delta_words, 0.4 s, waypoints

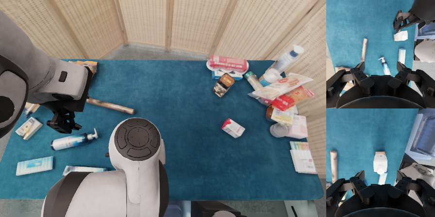R -121 555 39, -26 96 -4, 9 -1 -100, 85. L -229 426 166, 1 100 2, -7 2 -100, 85. Camera 743, 1 92 38, 100 -1 0

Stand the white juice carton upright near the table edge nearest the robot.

R right 1 up 1 tipaway 1 cw 1 open 1
